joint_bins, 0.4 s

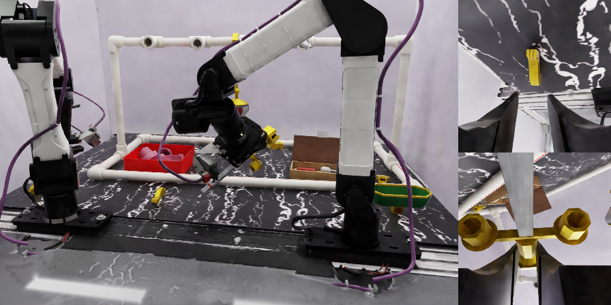R joints 82 93 62 -66 45 -52, 174 -97 152, 70 -20 -69, 54 77 33, 21. L joints 29 80 47 -53 -11 55, 151 456 62, -4 18 -98, -45 -88 -15, 37. Camera -589 -155 383, 94 15 -31, 16 -99 0

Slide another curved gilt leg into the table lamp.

127 128 128 128 127 127 16 127 128 129 126 128 128 104
